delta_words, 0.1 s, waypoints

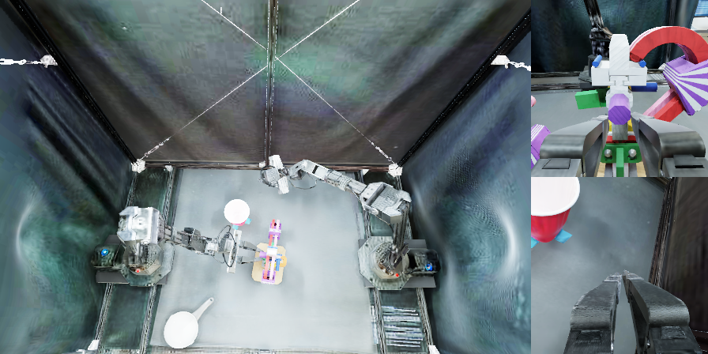R -6 1096 519, -79 61 4, -26 -39 88, 0. L -2 1105 220, 99 2 -14, -14 0 -99, 19. Camera 1240, 1 90 44, 100 -1 0

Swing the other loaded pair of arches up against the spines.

R right 25 down 25 away 5 tipnear 2 tipright 1 L away 1 tipaway 0 close 11
